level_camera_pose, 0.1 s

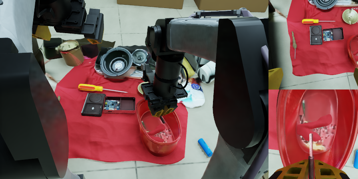R 81 434 408, -2 100 5, 96 0 28, 5. L -134 225 431, 3 87 50, 100 2 -9, 94. Camera 551, 2 66 76, 100 -3 0
R520608352498600505596500528005 L466556358503587550600502491094

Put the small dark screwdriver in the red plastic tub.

R520615352498600505597500526000
